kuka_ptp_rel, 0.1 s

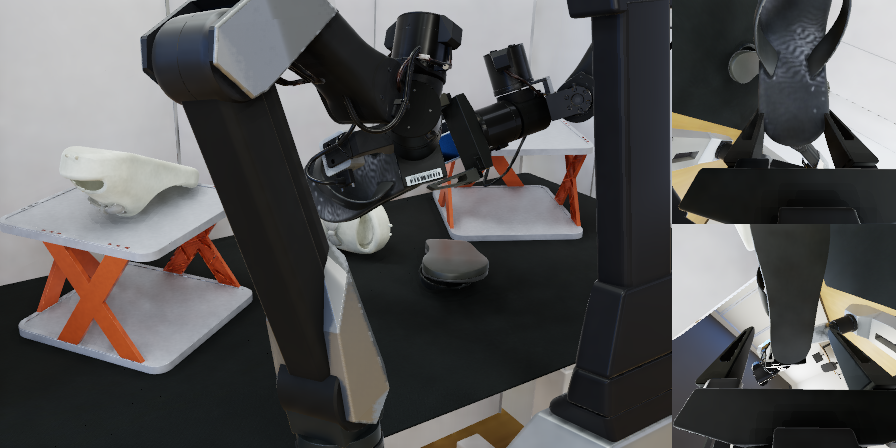R joints 37 104 -47 -44 47 100, 279 21 260, 4 99 -15, -52 -11 -85, 94. L joints -68 72 -36 -13 30 -113, 216 84 285, 69 -54 -48, 55 -5 84, 66. Camera -490 621 553, 79 -48 -38, -52 -85 -1

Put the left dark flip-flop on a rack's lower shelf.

R: PTP_REL {A1 -0.90, A2 -0.69, A3 -3.26, A4 8.79, A5 -1.10, A6 -4.27}
R: GRIP(94.6)
L: PTP_REL {A1 -0.27, A2 1.22, A3 -2.03, A4 4.88, A5 1.30, A6 -0.44}
L: GRIP(25.7)
